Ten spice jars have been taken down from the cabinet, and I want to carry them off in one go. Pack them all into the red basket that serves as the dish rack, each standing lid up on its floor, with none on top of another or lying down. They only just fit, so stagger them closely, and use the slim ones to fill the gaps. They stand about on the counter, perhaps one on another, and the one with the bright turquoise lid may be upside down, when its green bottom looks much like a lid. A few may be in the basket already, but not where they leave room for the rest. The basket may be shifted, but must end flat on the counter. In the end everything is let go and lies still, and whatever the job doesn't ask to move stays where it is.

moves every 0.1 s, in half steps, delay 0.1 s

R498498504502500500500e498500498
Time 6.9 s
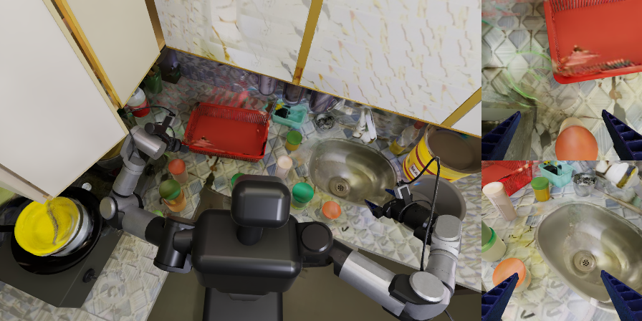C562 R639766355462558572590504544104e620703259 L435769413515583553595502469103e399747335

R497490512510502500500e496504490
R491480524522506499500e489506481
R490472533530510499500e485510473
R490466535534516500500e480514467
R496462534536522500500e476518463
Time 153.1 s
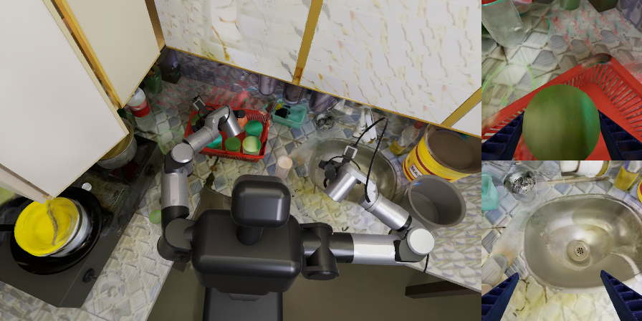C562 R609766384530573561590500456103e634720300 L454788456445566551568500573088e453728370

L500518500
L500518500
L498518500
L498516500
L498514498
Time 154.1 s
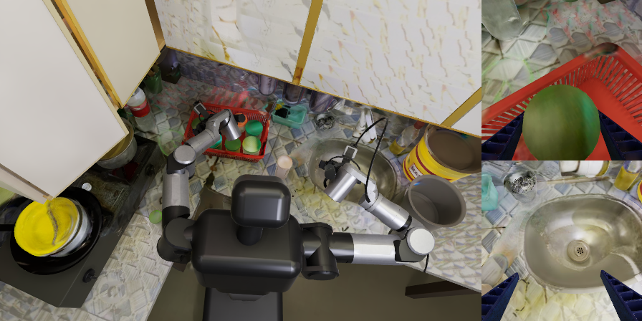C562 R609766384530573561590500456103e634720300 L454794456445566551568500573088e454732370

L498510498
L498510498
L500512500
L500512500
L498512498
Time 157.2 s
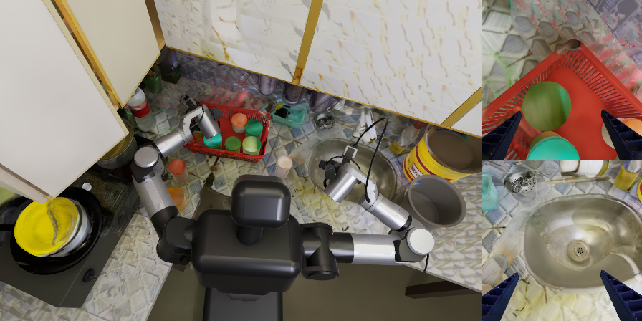C562 R609766384530573561590500456103e634720300 L459780454483576563580474554102e425722363

L515478487503518476500
L508484492501514482500
L508488492501516480500
L509484490503520474500
L503482488505522472500
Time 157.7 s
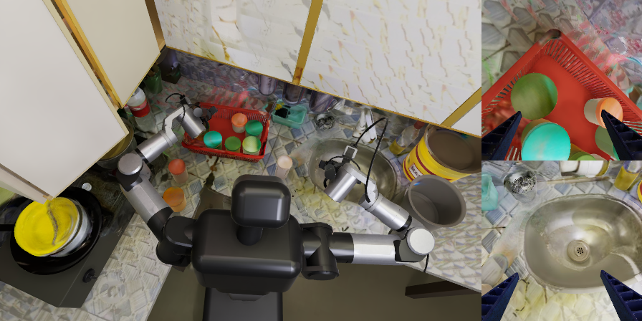C562 R609766384530573561590500456103e634720300 L462774451511575565581455538102e413722356

L505482488503522470500
L502486490503520470500
L498488494505520472500
L494496496501512482500
L492498502500502492500
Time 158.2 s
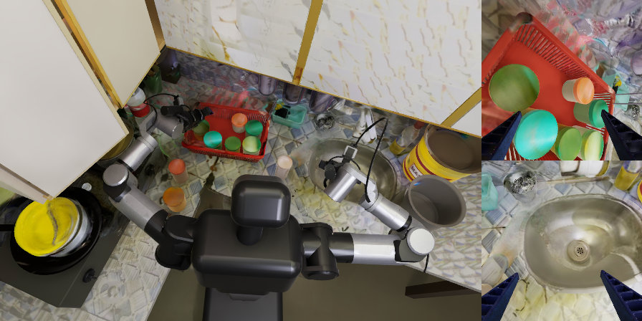C562 R609766384530573561590500456103e634720300 L464771448540568562574437522102e404724349

hold
hold
hold
hold
hold
L506502496500502500500e500502500
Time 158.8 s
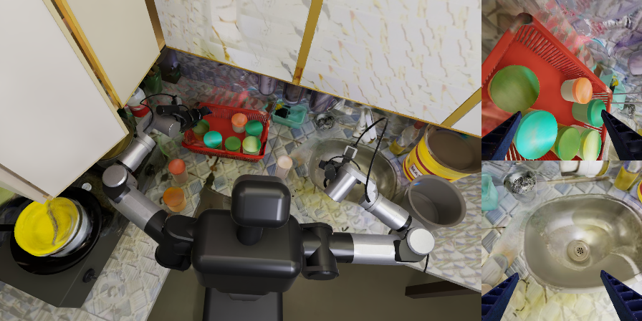C562 R609766384530573561590500456103e634720300 L463771449541567562573435521102e404725348

L515506489500506500500e500508500
L529512477498514500500e500516500
L540518466498520500500e500524498
L550518456500522498500e498532496
L555518445500528498500e498540492
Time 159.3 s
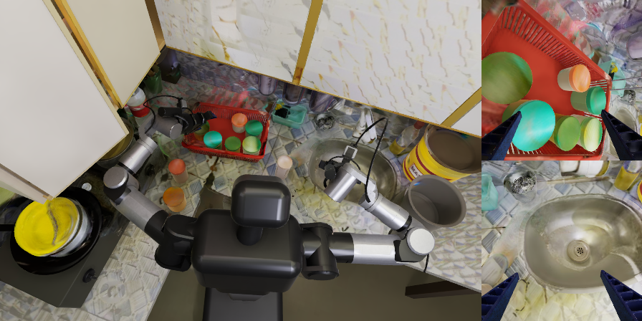C562 R609766384530573561590500456103e634720300 L470773443548567556575435513102e404729348

L555518439502532498500e498546490
L555512433504532494500e495552484
L551508427508534494500e495556478
L540500426512534493500e495560472
L528494425514532493500e494562464
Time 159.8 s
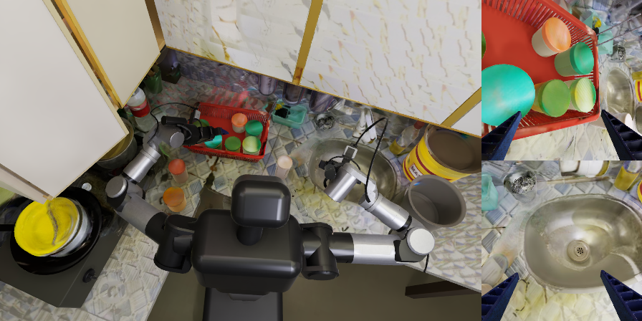C562 R609766384530573561590500456103e634720300 L484777426565563542573433487102e403742343

L514490425518530491500e494564456
L498488428522526493500e493564446
L481486433524522495500e493562438
L465486438528518497500e495556432
L451490438528514501500e496552422
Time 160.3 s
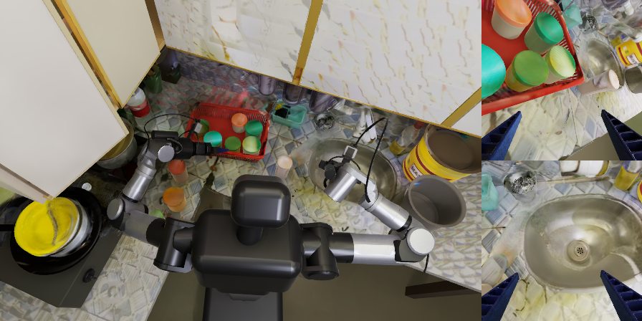C562 R609766384530573561590500456103e634720300 L483773406579550535561436453102e402759328

L439496439528510505500e498548418
L431498439530506509500e502540412
L423504440529502515500e503532408
L419510438527500519500e505524406
L417514436525500523500e507516406
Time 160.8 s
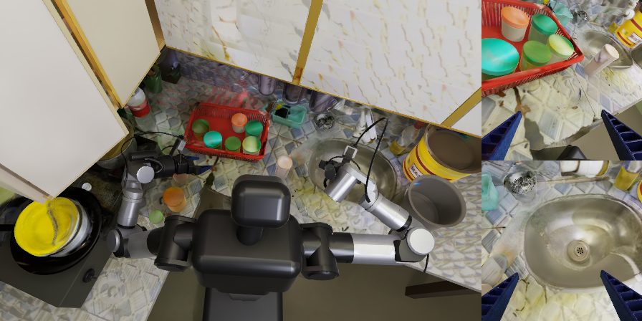C562 R609766384530573561590500456103e634720300 L464774390576548544563459435102e402769306

L419516434521498527500e509508407
L423518434517496527500e512502413
L429518435513496529500e514498419
L435518439509498530500e515492429
L443516443507498528500e513490437
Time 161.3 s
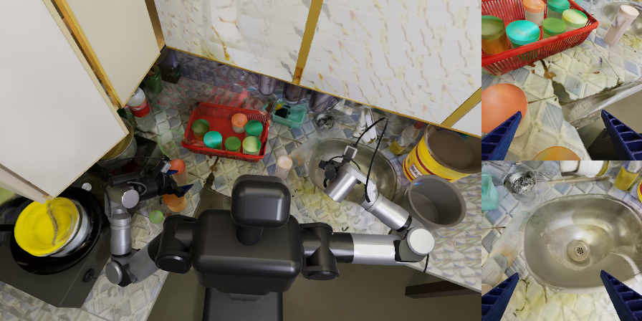C562 R609766384530573561590500456103e634720300 L444779374562558553571487431102e405770284

L451514448503498524500e513490445
L462510458501498520500e510490459
L474506469501500514500e509492472
L487504481500500508500e505496482
L496502492e504498492
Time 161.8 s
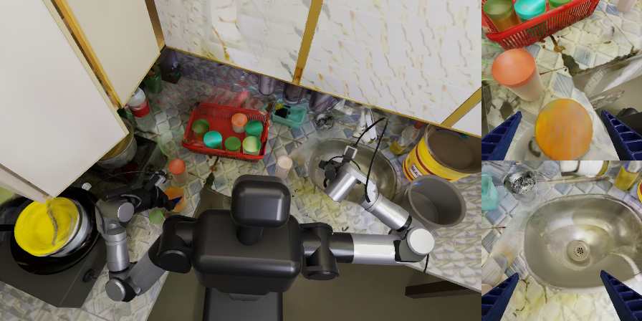C562 R609766384530573561590500456103e634720300 L435781364552566555573500432102e408768274

hold
hold
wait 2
L500512500
L500522500
L502524500
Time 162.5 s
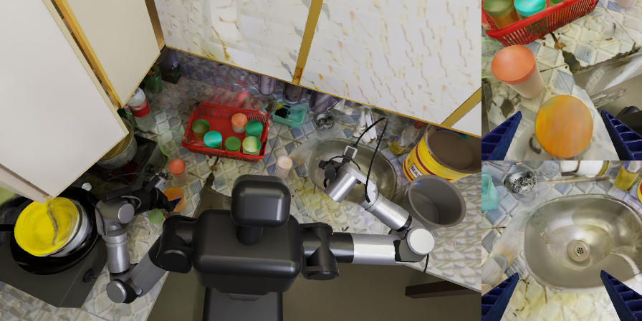C562 R609766384530573561590500456103e634720300 L435783364551566555573501432102e409768272

L502522500e505496484
L502520500e505494484
L500520498
L500518500
L500516500
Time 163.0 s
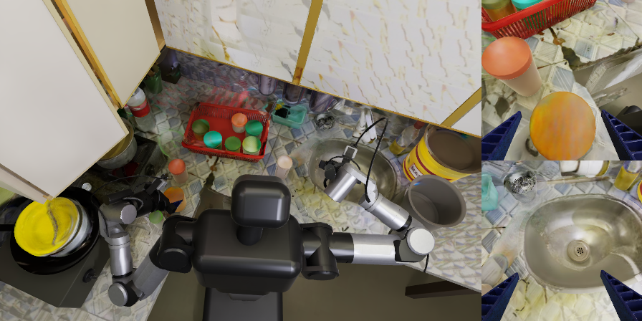C562 R609766384530573561590500456103e634720300 L435788364551566555573500432102e411769270

L500514500
L500512500
L500512500
L500512500
L500508500
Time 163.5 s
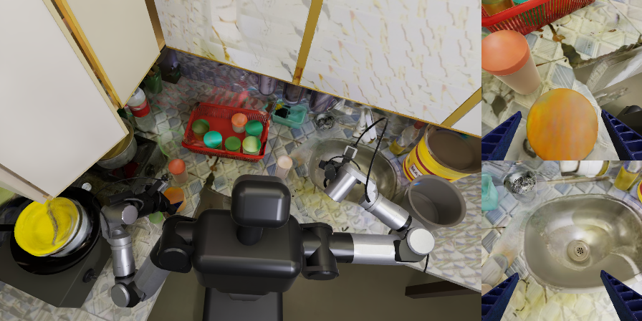C562 R609766384530573561590500456103e634720300 L436791364551566555573500432102e413770269

L500506500
L500508500
L500510500
L500510500
L500510502
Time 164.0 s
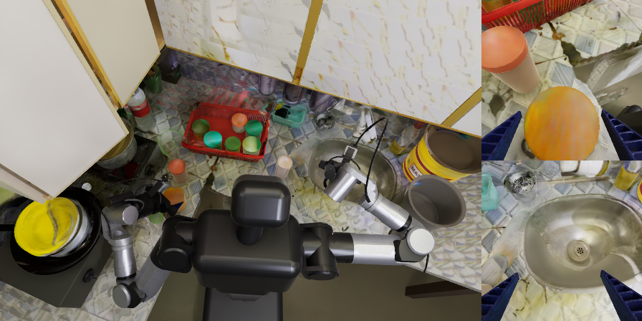C562 R609766384530573561590500456103e634720300 L436793363551566555573500432102e414771269

L500510502
L500510500
L500510500
L500510500
L500506500
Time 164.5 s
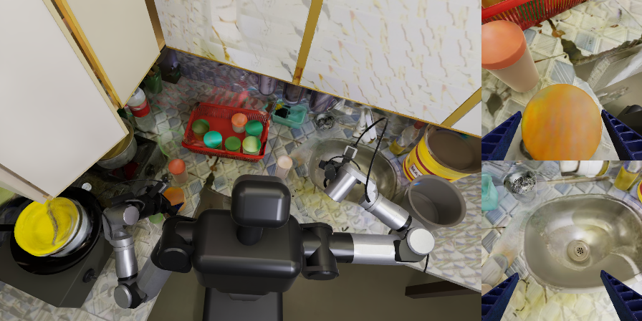C562 R609766384530573561590500456103e634720300 L436795364551566555573500432102e415772268

hold
hold
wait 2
L500500502500500500460
L500500502500500500460
L500500500500500500460
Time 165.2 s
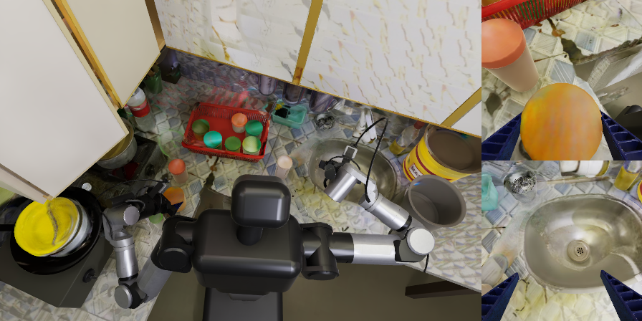C562 R609766384530573561590500456103e634720300 L436795364551566555573500432091e415772268

L500500500500500500460
L500500500500500500460
L500488500
L502476502
L502468502
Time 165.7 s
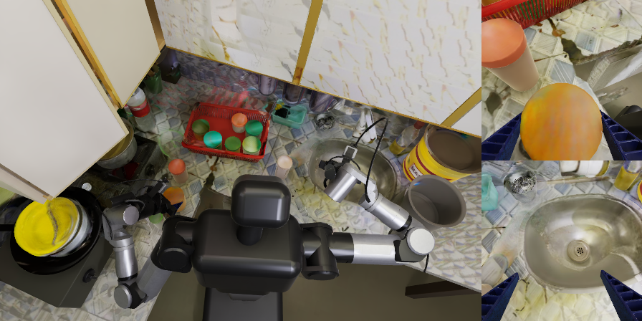C562 R609766384530573561590500456103e634720300 L435794363551566555573499432091e415771269

L502474502
L510480506500504502490
L519480511498506504490
L525480513498506502490
L525482513500506502490
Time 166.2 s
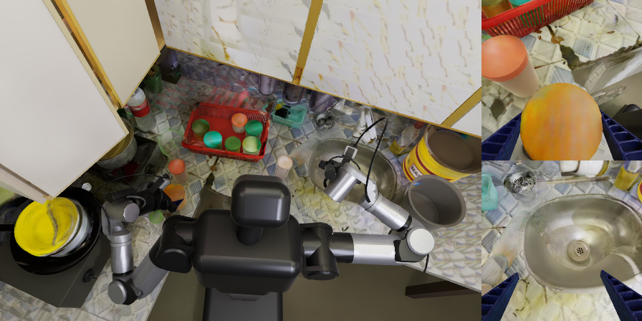C562 R609766384530573561590500456103e634720300 L438788365552568553572499431091e409769273

L523482511500506504490
L523482511498506504490
L516488509
L516488509498504502490
L521486513498504502490
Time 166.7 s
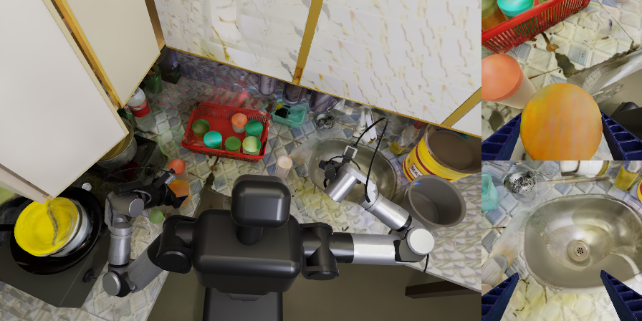C562 R609766384530573561590500456103e634720300 L443785368552570550570499428091e404767279

L525486515498506502490
L525486513498506502490
L525484513498506502490
L523484515498506504490
L523484515498506504490
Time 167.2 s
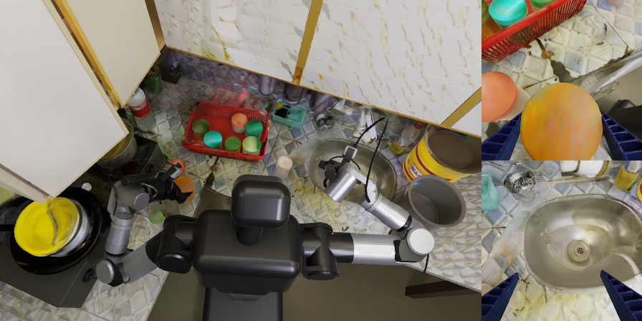C562 R609766384530573561590500456103e634720300 L448782371553572546567498426091e399763287

L523486515498506502490
L523486513498506502490
L523484513498506502490
L523484515498506500490
L521486513498504500490
